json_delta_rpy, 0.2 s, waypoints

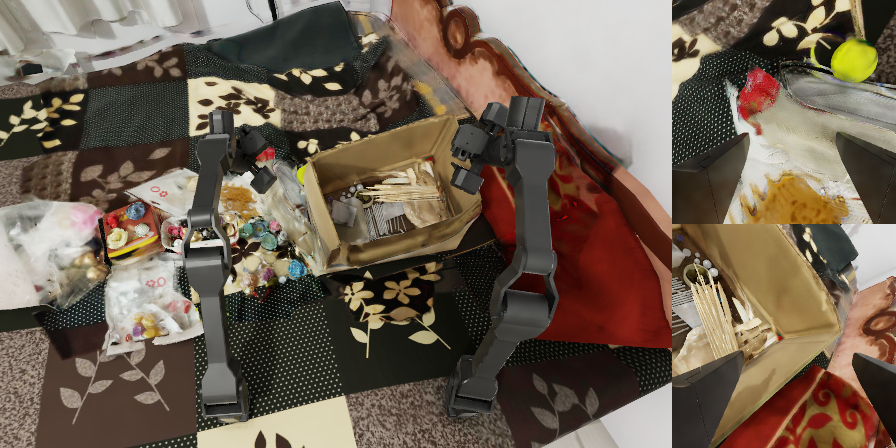R 486 -275 311, 73 25 -64, 67 -42 61, 83. L 592 230 138, 53 -27 -81, -70 -68 -23, 66. Camera -129 18 975, 53 0 -85, -2 -100 -1

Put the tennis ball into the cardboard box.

{"right": {"grip": 0.95}, "left": {"position": {"x": 13.8, "y": -69.7, "z": -22.7}, "rotation": {"roll": 3.2, "pitch": -4.9, "yaw": -15.2}}}
